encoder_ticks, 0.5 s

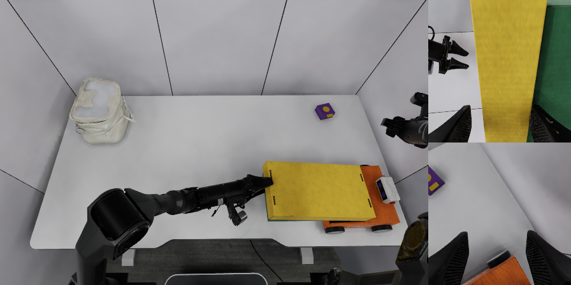R joints -27 94 -81 -1 46 1, 388 -513 234, 51 -27 -82, -47 -88 0, 49. L joints -47 117 -53 36 -58 76, 259 -132 149, 22 -97 -12, -1 12 -99, 51. Camera 10 19 856, 49 -1 -87, -1 -100 0
1739,3119,1130,2036,2572,2054,49,1515,3384,1448,2456,1385,2908,51

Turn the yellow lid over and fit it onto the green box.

1739,3119,1130,2036,2572,2054,50,1551,3359,1492,2493,1360,2906,48
